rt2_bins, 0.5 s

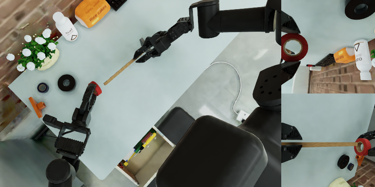R 428 -195 78, 29 72 -63, 94 -10 32, 12. L 452 34 121, 46 -81 -38, 16 -34 93, 62. Camera 199 22 998, 11 -12 -99, -73 -69 0

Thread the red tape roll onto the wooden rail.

0 129 128 128 128 128 128 255 122 118 129 109 128 129 206
